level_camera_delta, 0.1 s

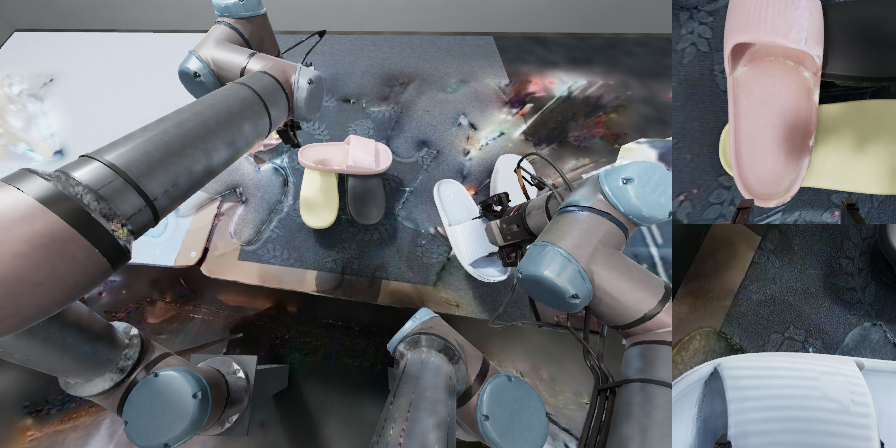R 328 569 245, -7 97 24, -26 -25 93, 77. L -104 544 515, 18 98 1, 0 1 -100, 56. Camera 764, 0 90 44, 100 0 0

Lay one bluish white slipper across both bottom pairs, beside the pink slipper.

R500500500500500500460 L485517564502474501500
